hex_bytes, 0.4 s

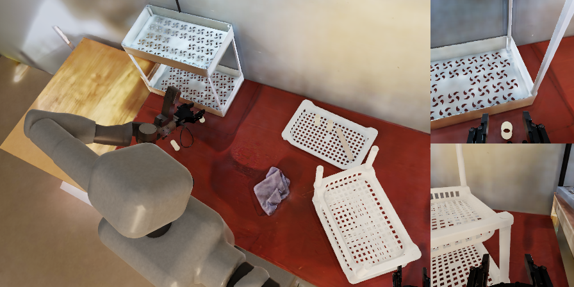R 303 1115 129, 20 9 98, 98 0 -20, 52. L -312 1151 734, 53 52 67, 78 0 -62, 50. Camera 1240, -18 88 44, 98 20 0

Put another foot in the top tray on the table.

8008008008008008004246E680D8987FA7FE7F77A8
